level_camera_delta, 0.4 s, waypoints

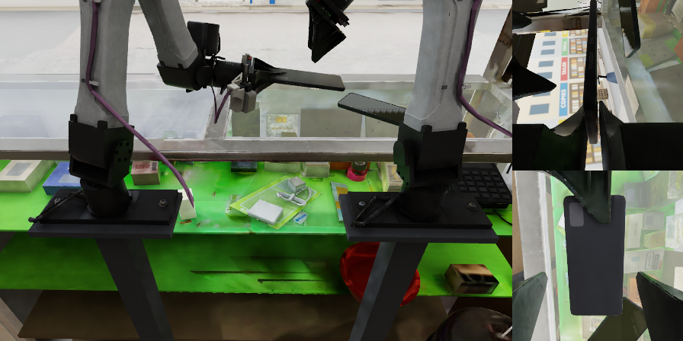R 118 258 746, -66 75 0, 5 5 100, 87. L 52 321 753, 99 12 -3, -12 99 -2, 9. Camera 661, -1 62 78, 100 1 0

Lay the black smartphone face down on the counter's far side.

R500507504504500500501 L500500500500500500491
